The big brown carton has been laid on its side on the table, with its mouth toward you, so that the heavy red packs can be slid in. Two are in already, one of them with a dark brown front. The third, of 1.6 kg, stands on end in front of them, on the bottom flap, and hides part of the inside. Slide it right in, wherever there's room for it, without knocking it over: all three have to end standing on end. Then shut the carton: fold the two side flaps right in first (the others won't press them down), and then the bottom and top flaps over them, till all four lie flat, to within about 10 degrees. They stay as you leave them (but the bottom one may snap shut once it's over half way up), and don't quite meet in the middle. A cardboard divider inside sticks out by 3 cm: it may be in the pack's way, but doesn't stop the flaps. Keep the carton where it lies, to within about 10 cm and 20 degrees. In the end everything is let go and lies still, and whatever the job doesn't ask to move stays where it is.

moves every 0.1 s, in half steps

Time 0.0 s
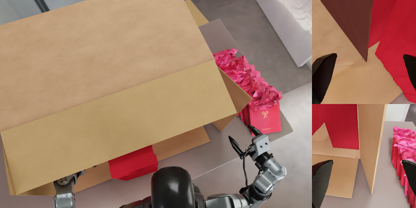C570 R579722305454529584588503547082e590739246 L444725292524559577596500471082e440707216

R479514490496496504500 L504508498502506500500
R459528481494492506500 L508516497504514500500
R440538472491490507500 L512524495506520502500
R434540469491488507500 L515526493508522505500
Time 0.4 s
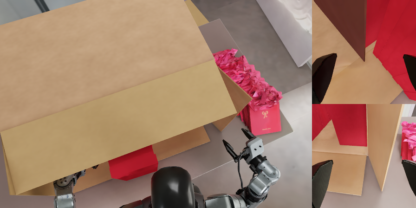C570 R573727302450530582586509549082e587743244 L444728291529558576593500464082e440708215

R434540469490488505500 L517526493508522505500
R434542469490488505500 L519526493508522505500
R432542467489486507500 L519528493506524502500
R432538467489486507500e488508443 L517528493506524502500
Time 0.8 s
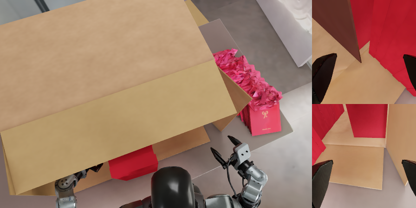C570 R562736296444533576583516553082e583747237 L447732290538554575588503452082e441711213

R426536465491484509500 L517528493508524503500
R424532466493486512500 L515528493508522503500
R428528473495486514500 L517526493508522503500
R426524475493490520500 L519532491508526505500
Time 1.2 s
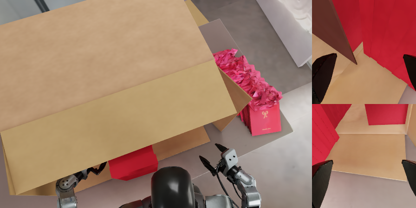C570 R552744290439537570579525556082e583742222 L449737289547551571581507441082e441713212

R426526475488494525500 L519536489510530505500
R445510482492496524500 L515526493506522502500
R449506486492502527500 L515528491506522502500
R449516482484506529500 L521532489508526503500
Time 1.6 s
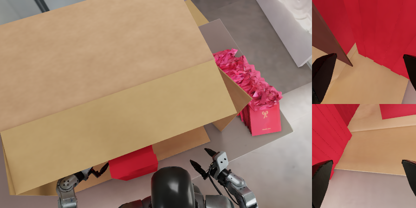C570 R543748287434535566575538554082e586733214 L452742288556549567572511431082e440716213

R442530474475508534500 L525538490510532503500
R438528475475510536500 L525542488510534503500
R440532474473510534500 L525542486508534503500
R438532469474506532500 L525542484508534505500
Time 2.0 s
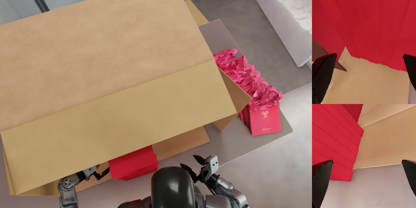C570 R533754283431531565567561542082e584733212 L454749286567547558558518420082e440720216

R440534470473506534500 L525544484508534505500
R442534470474504530500 L523540486508532503500
R458522477480502521500 L517530489504524502500
R462516477485502519500 L515526489504520502500
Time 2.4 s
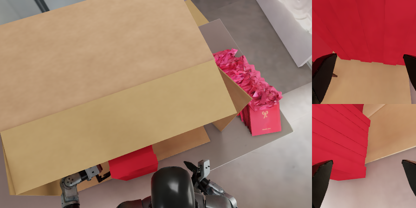C570 R525760279429529564558575531082e577738209 L457755284574546549544522413082e439725219

R465514481485502517500e488502493 L515522489504520502500
R467512482487502519500e490502495 L517518491506518502500
R471508484489502515500 L515518491502516500500
R479502490493504514500 L510510495502512500500
